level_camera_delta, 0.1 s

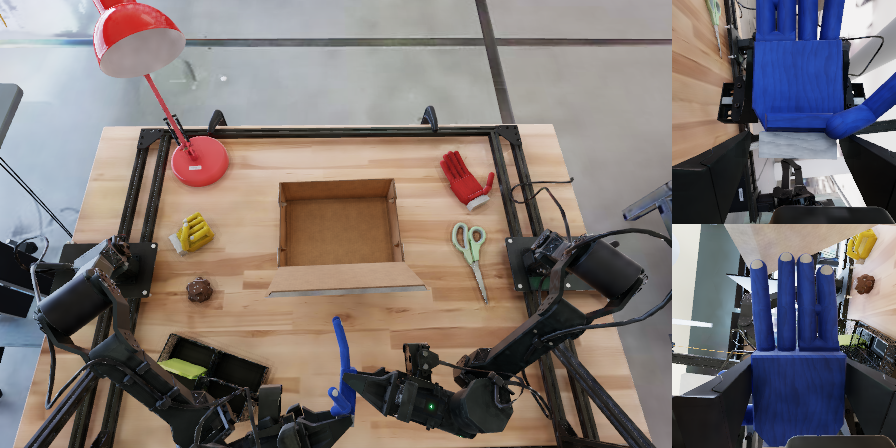R 27 631 19, -95 -7 30, -3 99 12, 61. L 18 639 -36, 93 0 37, 5 -99 -13, 65. Camera 834, 1 92 40, 100 -1 0

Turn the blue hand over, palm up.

R500500500500500500460 L502500500499500499460
